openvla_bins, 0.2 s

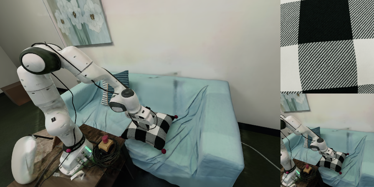R 20 244 831, 26 71 65, 84 17 -51, 83. Camera 884, -15 -83 -53

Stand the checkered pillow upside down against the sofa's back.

125 135 118 127 124 125 254
